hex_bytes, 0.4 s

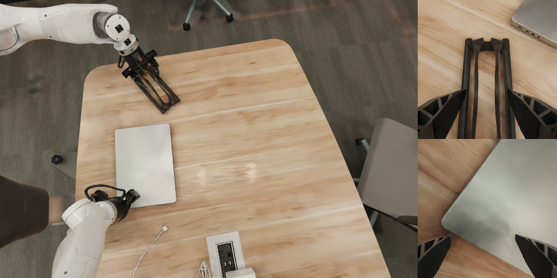R -279 944 -19, 16 97 16, 69 -23 68, 82. L -224 907 460, 31 88 -35, -76 1 -65, 54. Camera 971, 1 97 24, 100 -1 0

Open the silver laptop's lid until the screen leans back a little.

80080080080080080000886F8077367E37AF9444C8
